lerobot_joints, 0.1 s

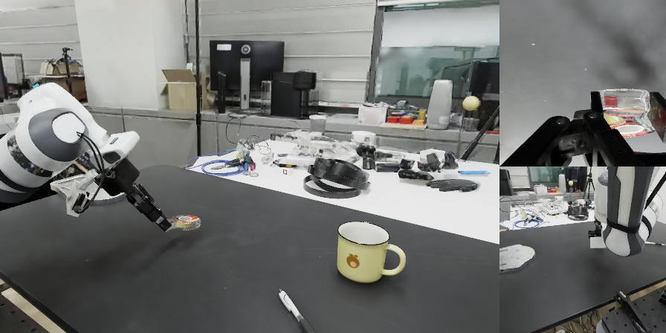R joints 81 47 -45 -150 18 192 57, 467 92 64, 45 -35 -82, 49 87 -11, 41. Camera 2 -449 399, 79 53 -29, 56 -83 0
{"j1.pos": 80.5, "j2.pos": 47.4, "j3.pos": -45.2, "j4.pos": -149.8, "j5.pos": 17.7, "j6.pos": 191.6, "j7.pos": 57.4, "grip.pos": 46}

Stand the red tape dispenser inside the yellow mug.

{"j1.pos": 57.3, "j2.pos": 29.7, "j3.pos": -40.9, "j4.pos": -152.1, "j5.pos": -0.5, "j6.pos": 192.1, "j7.pos": 42.2, "grip.pos": 0}
